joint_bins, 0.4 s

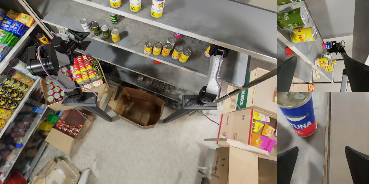R joints -13 164 148 -63 -75 -77, 569 -376 34, 27 93 -25, 96 -29 -2, 87. L joints 16 91 24 62 43 -72, 372 357 154, 88 -47 -7, -6 -25 97, 86. Camera -248 24 881, 33 -1 -95, 2 -100 2

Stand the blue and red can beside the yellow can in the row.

130 130 131 117 127 118 255 128 128 128 128 128 128 255
